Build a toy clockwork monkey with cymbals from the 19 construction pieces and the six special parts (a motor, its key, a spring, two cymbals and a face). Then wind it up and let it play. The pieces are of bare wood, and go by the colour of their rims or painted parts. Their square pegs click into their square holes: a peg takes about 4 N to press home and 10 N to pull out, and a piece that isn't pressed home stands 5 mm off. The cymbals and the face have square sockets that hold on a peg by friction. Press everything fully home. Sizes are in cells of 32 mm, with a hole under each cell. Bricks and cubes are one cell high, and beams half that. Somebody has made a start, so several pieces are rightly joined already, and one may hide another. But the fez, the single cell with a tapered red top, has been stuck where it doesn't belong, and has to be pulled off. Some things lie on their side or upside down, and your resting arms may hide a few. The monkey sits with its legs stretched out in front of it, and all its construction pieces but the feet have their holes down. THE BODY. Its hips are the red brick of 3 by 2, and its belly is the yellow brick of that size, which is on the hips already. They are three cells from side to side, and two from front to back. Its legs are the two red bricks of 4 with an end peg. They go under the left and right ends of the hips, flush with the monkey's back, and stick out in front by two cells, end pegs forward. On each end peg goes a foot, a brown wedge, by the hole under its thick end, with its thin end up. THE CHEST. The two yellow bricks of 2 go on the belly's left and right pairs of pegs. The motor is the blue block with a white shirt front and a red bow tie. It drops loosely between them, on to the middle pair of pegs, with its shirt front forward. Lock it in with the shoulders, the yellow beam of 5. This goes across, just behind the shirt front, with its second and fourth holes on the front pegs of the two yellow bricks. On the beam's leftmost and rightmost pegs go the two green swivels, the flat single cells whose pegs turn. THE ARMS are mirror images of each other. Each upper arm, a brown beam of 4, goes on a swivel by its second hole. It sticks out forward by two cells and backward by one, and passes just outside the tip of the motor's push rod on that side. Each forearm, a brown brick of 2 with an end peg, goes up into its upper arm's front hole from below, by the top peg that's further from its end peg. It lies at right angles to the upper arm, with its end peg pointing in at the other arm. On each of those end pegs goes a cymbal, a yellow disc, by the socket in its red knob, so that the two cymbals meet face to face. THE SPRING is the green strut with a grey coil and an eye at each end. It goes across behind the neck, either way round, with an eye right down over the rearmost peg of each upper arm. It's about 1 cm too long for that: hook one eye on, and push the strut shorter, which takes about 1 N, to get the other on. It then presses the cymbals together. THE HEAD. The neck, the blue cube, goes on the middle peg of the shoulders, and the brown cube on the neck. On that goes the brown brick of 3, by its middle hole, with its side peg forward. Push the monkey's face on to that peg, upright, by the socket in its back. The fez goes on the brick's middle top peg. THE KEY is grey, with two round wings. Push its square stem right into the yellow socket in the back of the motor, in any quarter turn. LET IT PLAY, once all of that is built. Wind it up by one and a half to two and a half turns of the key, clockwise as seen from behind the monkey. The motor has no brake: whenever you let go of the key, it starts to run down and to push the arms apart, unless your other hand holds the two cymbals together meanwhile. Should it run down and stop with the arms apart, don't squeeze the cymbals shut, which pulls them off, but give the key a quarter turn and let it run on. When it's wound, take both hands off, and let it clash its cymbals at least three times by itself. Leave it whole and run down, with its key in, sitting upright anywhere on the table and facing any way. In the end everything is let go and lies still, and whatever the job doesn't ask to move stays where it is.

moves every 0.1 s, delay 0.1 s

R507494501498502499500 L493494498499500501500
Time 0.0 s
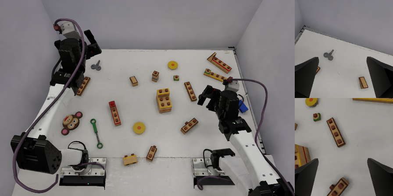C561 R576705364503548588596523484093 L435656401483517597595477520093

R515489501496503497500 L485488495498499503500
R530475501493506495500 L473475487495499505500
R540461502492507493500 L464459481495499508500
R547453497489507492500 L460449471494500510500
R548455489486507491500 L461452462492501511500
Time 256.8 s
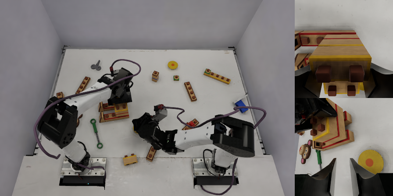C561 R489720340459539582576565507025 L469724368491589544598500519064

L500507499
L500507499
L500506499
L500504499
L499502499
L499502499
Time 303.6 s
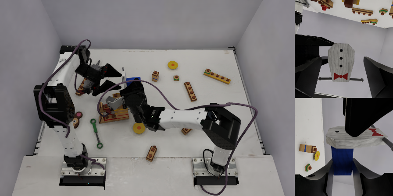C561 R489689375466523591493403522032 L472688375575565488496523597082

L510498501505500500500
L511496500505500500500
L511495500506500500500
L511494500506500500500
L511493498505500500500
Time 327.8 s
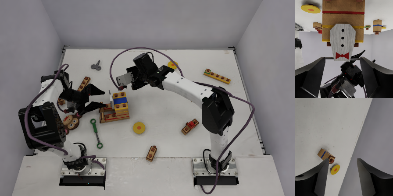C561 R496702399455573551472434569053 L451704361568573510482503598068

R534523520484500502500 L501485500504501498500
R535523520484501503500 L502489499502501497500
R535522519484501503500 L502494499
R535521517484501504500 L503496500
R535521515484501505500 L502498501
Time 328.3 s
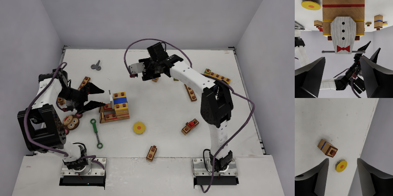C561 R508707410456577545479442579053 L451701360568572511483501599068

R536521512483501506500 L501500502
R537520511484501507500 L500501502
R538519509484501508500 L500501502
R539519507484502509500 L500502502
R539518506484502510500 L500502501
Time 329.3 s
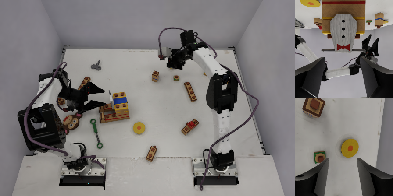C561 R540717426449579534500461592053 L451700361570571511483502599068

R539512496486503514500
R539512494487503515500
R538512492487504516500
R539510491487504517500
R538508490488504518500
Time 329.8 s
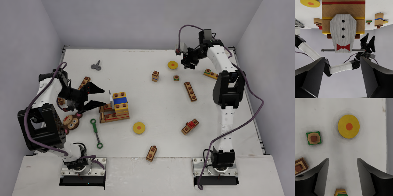C561 R559721430443576532514471595053 L451700361570571511483501599068

R537507489489504518500
R537507486489505519500
R536505486490505520500
R536504486491505520500
R536503484491506521500
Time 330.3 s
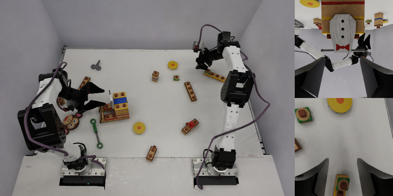C561 R579725432436569534529481594053 L451700361570571511483501599068

R536502483492506521500
R534500482492506521500
R520498484494503518500
R515499484495503518500
R510500483495502518500
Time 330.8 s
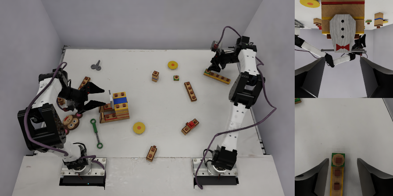C561 R596726430431561539542489590053 L451700361570571511483501599068

R510501484495503517500
R510503485495503517500
R508502486495502514500
R499502489496501513500
R490502491496499511500
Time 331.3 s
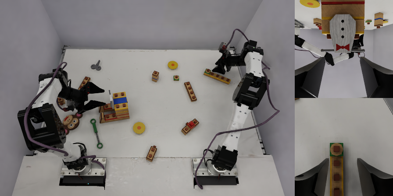C561 R602728429429556541546494588053 L451700361570571511483501599068

R485503492497499510500
R484506492497498510500
R485508492496499510500
R484505493496499510500
R483505493496499510500
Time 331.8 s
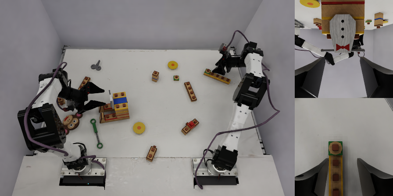C561 R602730430428556542546492588053 L451700361570571511483501599068

R483505491495499510500
R484504489495499510500
R485502489495499510500
R486501489495499510500
R487498489496499510500
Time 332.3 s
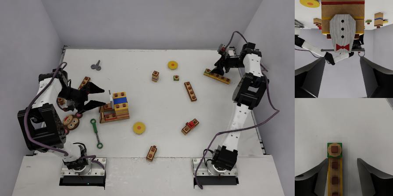C561 R601731430428555542546494588053 L451700361570571511483501599068

R488498490496499509500
R490498491497499507500
R494495495498499504500
R497495497
R499495499
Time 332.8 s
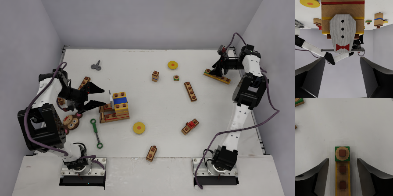C561 R598732427423551539546500589053 L451700361570571511483501599068

R501496501
R502496503
R502496504503500498500
R502496504503500498500
R502497503
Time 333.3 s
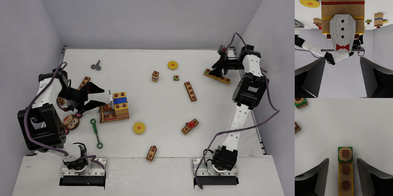C561 R597732426423550539546502589053 L451700361570571511483501599068

R502497503
R502498503
R502497502
R501498501
R501498501
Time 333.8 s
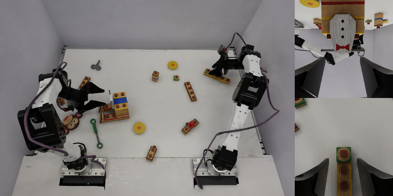C561 R598731427423550539546501589053 L451700361570571511483501599068

hold
hold
hold
hold
hold
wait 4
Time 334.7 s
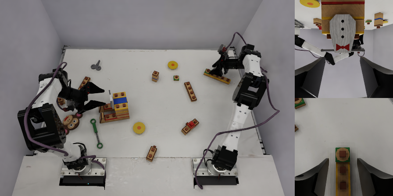C561 R598731428423550540546499589053 L451700361570571511483501599068

R500502499
R500502499
R500502499
R498508504500500500500
R497515509502500499500
R493521511
R490528510501501500500
R490529506498501501500
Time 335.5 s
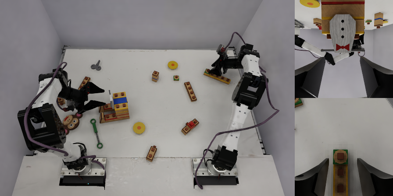C561 R596733429424551540545497589053 L451700361570571511483501599068

R492526504498501501500
R496519504498501501500
R497520501497501502500
R498519499496501502488
R499519499496501502488
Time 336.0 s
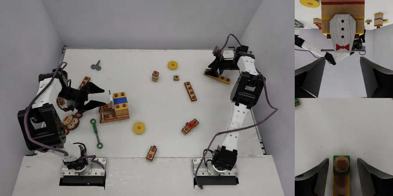C561 R593736430424551540545496589052 L451700361570571511483501599068

R499519498496501502491
R499519498496501502500
R499519498496501502500
R499519498496501502500
R499519498496501502500
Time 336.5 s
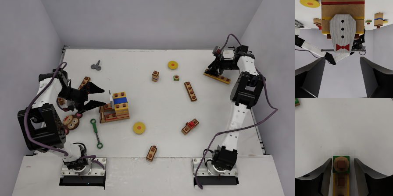C561 R593736431424551541545496589042 L451700361570571511483501599068

R499518498496501502500
R499515497497501502460
R499508498498500501460
R500500500500500500470
R499500499500500500469
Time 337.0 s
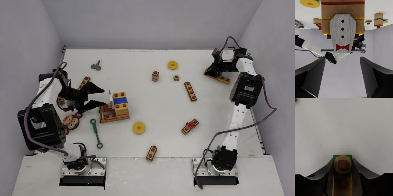C561 R593740430423551540546500589032 L451700361570571511483501599068

R500500499500500500469
R499492499
R499484499
R499473499
R499461499
R500461500
R501463503
R501469504503500499490
R501472503503500499490
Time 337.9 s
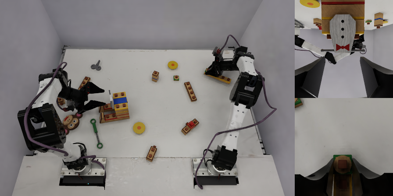C561 R593738429423551538546504589032 L451700361570571511483501599068

R502472505505500498490
R502475506505500498490
R501479504504500499490
R501481504504500499490
R501486503503500499490
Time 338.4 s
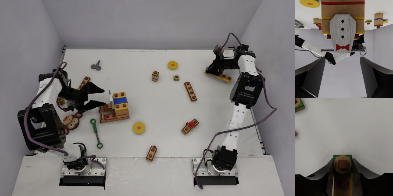C561 R593734429423551538546503589032 L451700361570571511483501599068

R500493502
hold
R500504500
R500505499
R500505499
R500505499
R500504500
R500505499
R500504499
R500504499
R500504499
R490502499499498500490
R479500498499497500490
R465497496499495500490
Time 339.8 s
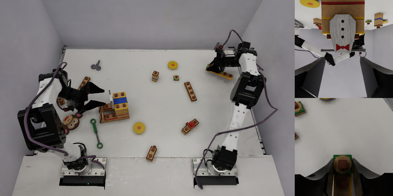C561 R592730430423551539545500589032 L451700361570571511483501599068

R455495493499493500490
R454488494501493499490
R456480495504493498490
R459477494505494498490
R461479493504495499490
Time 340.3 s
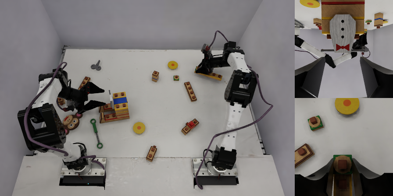C561 R573730426419552529535503594032 L451700361570571511483501599068

R473485496503497499490
R473488494503497499490
R471491491502496499490
R465490486502495499490
R471488491503496499490
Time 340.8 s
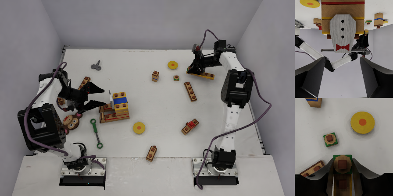C561 R560727422418552523529504596032 L451700361570571511483501599068

R470487489504495499490
R470487488504496499490
R466489483503495499490
R474490488503496500490
R472490487504496500490
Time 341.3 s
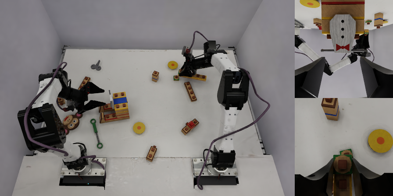C561 R546725415417553516521503598032 L451700361570571511483501599068

R472492484504496500490
R468494478503495500490
R475492486503496500490
R473491485504495500490
R474493482504496500490
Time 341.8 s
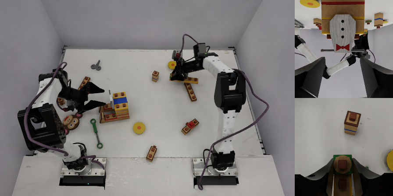C561 R534724408415552510514503599032 L451700361570571511483501599068

R471496474503495500490
R478495481503496500490
R476494481504496501490
R477496480504496501490
R474499472503495500490
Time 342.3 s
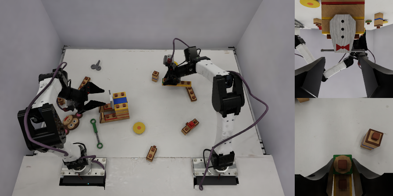C561 R525724398415553504507503600032 L451700361570571511483501599068

R480497481504496500490
R478496479504496501490
R480498477504496501490
R478501470503495501490
R483499478504496501490
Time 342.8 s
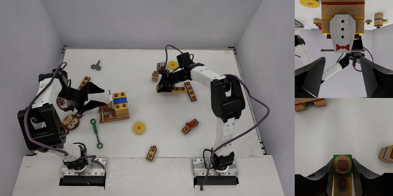C561 R517725388415553499501504600032 L451700361570571511483501599068

R481499476504496501490
R483501475504496501490
R481503468503495501490
R484501476503496501490
R485502475504496502490
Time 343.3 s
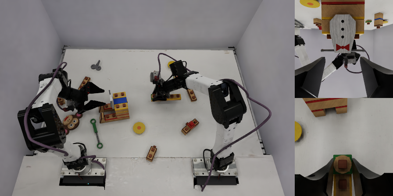C561 R509727374415553491492504600032 L451700361570571511483501599068

R487502474504497502490
R487504468504496502490
R488502476504496501490
R489502481504497502490
R492504487504498502490
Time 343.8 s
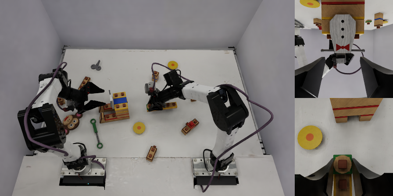C561 R504729362416552485485504599032 L451700361570571511483501599068

R495507485503498502490
R494506485503498501490
R495503492503499502490
R497503499504500502490
R499505504504501502490
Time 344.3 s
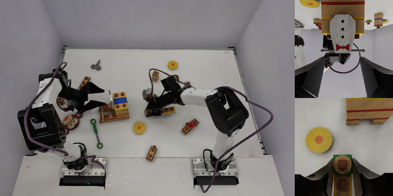C561 R502731355416552483482503598032 L451700361570571511483501599068

R500508504503501501490
R500511503
R501513502
R501516501
R502517500
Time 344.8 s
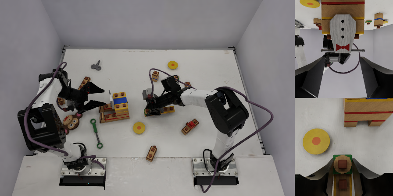C561 R502731356415551485482500598032 L451700361570571511483501599068

R502516500
R502516500
R502515500
R502515499
R503513499
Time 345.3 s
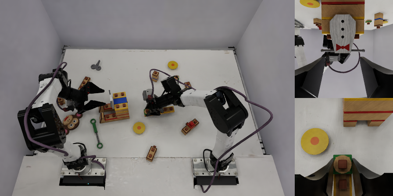C561 R502734356415551485482500598032 L451700361570571511483501599068

R502508499
R500502501
R499499502
hold
hold
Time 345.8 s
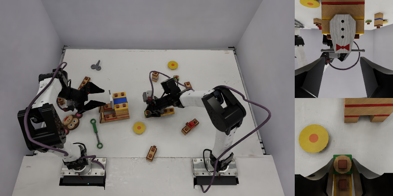C561 R502736356416552485483500598032 L451700361570571511483501599068

hold
R501504501
R501507501
R502510502
R501508501
R501507501
R500507500
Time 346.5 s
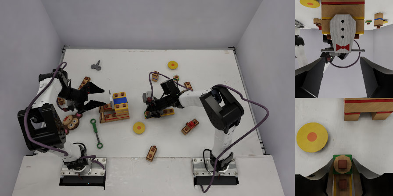C561 R502738356416552485483501598032 L451700361570571511483501599068

R501506501
R501507500
R501506500
R500504500
R501502500
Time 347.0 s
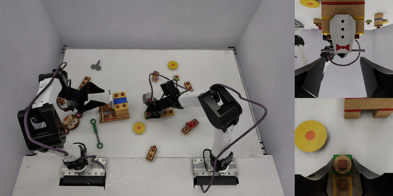C561 R502740356416552485483501598032 L451700361570571511483501599068

R501502500501499501514
R501502499501500500514
R501502499501499500513
R502502499
hold
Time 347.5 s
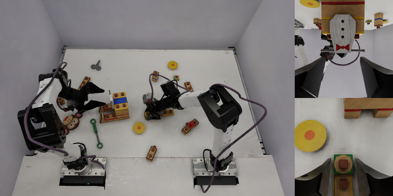C561 R502741356416552485483500598045 L451700361570571511483501599068

hold
hold
hold
hold
hold
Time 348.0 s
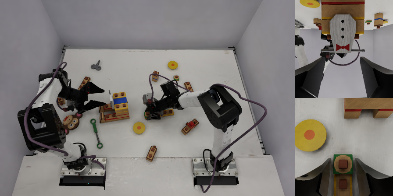C561 R502741356416552485482499598045 L451700361570571511483501599068

hold
R506491500
R511482501
R517467504
R520451507
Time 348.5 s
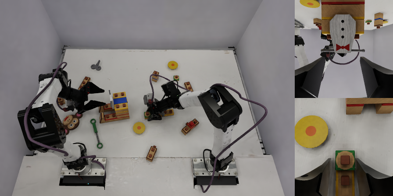C561 R506742356417554484483503598045 L451700361570571511483501599068

R515440526503501503500
R509438542504501504500
R507453548502501503500
R509471543
R511490534496500500500
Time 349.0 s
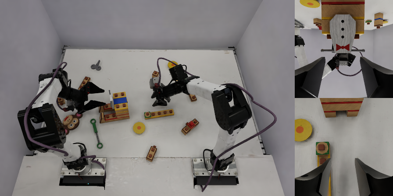C561 R510722374415552492488495599045 L451700361570571511483501599068

R509500517494499499500
R510497519496500500509
R510491525498500501509
R512488538500501502507
R510490529
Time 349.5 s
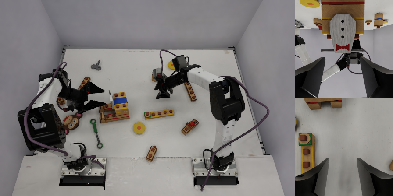C561 R516724385417555492490499599053 L451700361570571511483501599068

R513494525
R514495523498500503500
R517495532498501503500
R514494524499501503500
R517495522499501503500
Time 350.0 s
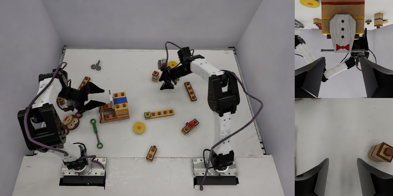C561 R523726399417555495494499600053 L451700361570571511483501599068

R518495520498500503500
R521495528499501504500
R518496521499501503500
R522498516498502503500
R523498515498501503500
